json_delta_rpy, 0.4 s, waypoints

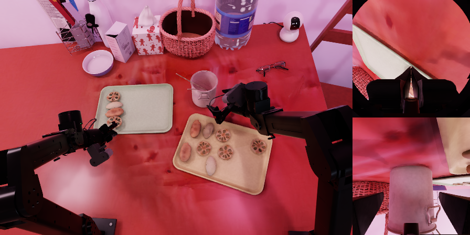R 477 -56 57, 57 68 -47, -76 65 1, 87. L 346 313 28, 50 -37 -78, -26 80 -54, 1. Camera 2 -4 778, 48 11 -87, 7 -99 -9

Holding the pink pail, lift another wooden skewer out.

{"right": {"position": {"x": 14.1, "y": 16.1, "z": -5.5}, "grip": 1.00}, "left": {"position": {"x": -1.6, "y": 8.3, "z": 19.1}, "rotation": {"roll": -0.5, "pitch": 0.5, "yaw": 0.0}, "grip": 0.27}}
